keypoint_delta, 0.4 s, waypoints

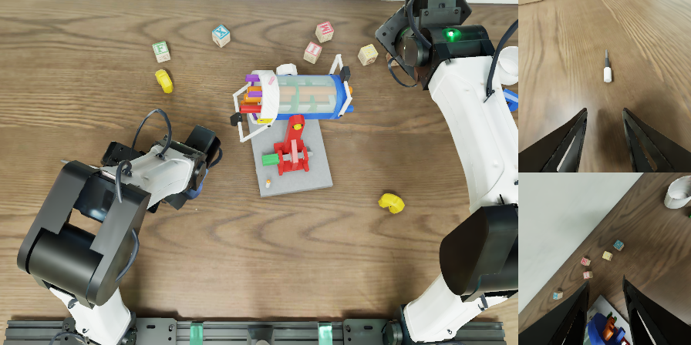R 274 631 457, 16 77 62, 71 34 -61, 44. L -232 819 253, -74 65 21, 32 6 95, 48. Camera 856, 3 95 32, 100 -4 0

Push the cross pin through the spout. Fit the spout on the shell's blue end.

R626529537509515487455533449 L489503505487475515486483506
